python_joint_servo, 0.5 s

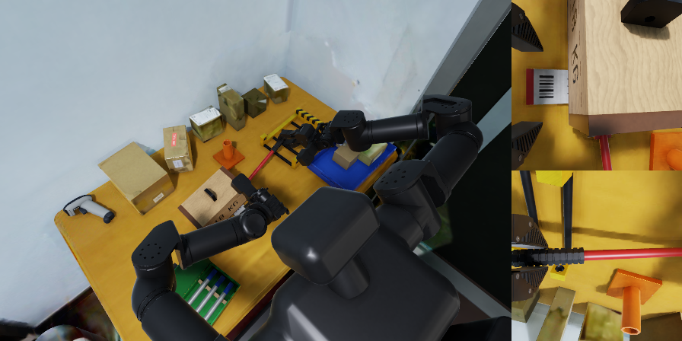R joints -42 -92 72 -115 13 15 17, 504 -416 106, 72 8 -69, 65 27 71, 23. L joints -79 10 -109 -109 137 -22 84, 376 -103 63, 38 2 -93, 5 -100 0, 85. Camera 21 188 1002, 41 -38 -83, -68 -73 0
right.servo_j([-0.739, -1.608, 1.253, -2.013, 0.222, 0.258, 0.301])
right.gripper.move(0.023)
left.servo_j([-1.372, 0.175, -1.894, -1.910, 2.395, -0.388, 1.472])
left.gripper.move(0.085)

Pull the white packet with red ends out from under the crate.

right.servo_j([-0.723, -1.608, 1.268, -2.004, 0.214, 0.264, 0.316])
right.gripper.move(0.000)
left.servo_j([-1.366, 0.172, -1.902, -1.895, 2.393, -0.385, 1.459])
